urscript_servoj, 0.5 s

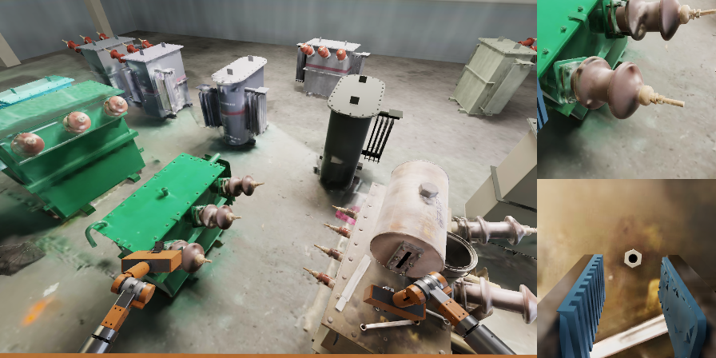R joints 109 -58 -125 -80 27 72 48, 363 -407 53, 22 -8 -97, -38 -93 0, 27. L joints -80 -87 103 -100 14 45 -20, 522 387 163, 73 0 -69, 1 -100 0, 88. Torso joints 490. Base. Camera 59 1 969, 73 0 -68, 0 -100 0
servoj([1.9042, -1.0072, -2.1778, -1.4039, 0.4793, 1.2491, 0.8298]) # right
rq_move(177) # right
servoj([-1.4038, -1.5227, 1.8028, -1.7494, 0.2398, 0.7931, -0.3499]) # left
rq_move(0) # left
set_torso([0.490])
set_base([0.000, 0.000, 0.0000])

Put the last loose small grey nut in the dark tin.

servoj([1.9182, -1.0379, -2.1931, -1.3157, 0.4641, 1.2022, 0.8257]) # right
rq_move(179) # right
set_base([0.000, 0.000, 0.0003])
